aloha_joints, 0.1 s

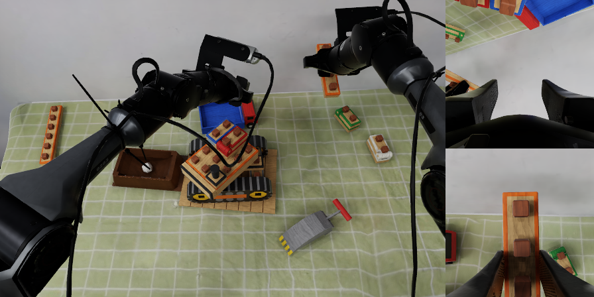R joints 11 118 -110 -6 51 15, 545 -201 199, 57 6 -82, 7 -100 -3, 31. L joints -28 110 -93 -4 24 0, 485 9 223, 67 -41 -61, 49 87 -5, 54. Camera 13 -3 711, 54 5 -84, 1 -100 -5
[-0.493, 1.917, -1.625, -0.069, 0.424, -0.002, 0.54, 0.189, 2.066, -1.926, -0.098, 0.884, 0.257, 0.31]

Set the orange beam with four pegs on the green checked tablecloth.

[-0.432, 1.945, -1.657, -0.085, 0.464, 0.025, 0.55, 0.230, 2.012, -1.900, -0.077, 0.885, 0.178, 0.17]
